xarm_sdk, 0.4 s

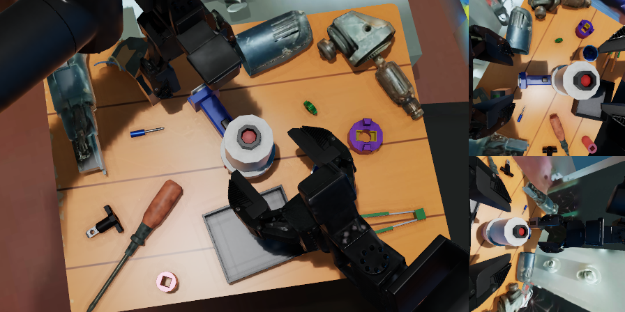R 377 8 141, 66 57 -50, 65 -76 0, 82. L 490 103 86, -16 -14 -98, -64 76 0, 61. Camera 192 28 1016, 19 1 -98, 7 -100 0
right.set_servo_cartesian([376.6, 7.7, 141.5, 179.7, -60.1, 41.1])
right.set_gripper_position(850)
left.set_servo_cartesian([490.3, 102.7, 85.9, -179.8, -12.2, -139.9])
left.set_gripper_position(626)

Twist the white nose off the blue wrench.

right.set_servo_cartesian([376.5, 7.7, 141.5, 179.6, -60.2, 41.1])
left.set_servo_cartesian([488.0, 96.7, 81.9, -179.6, -13.4, -139.9])
left.set_gripper_position(636)
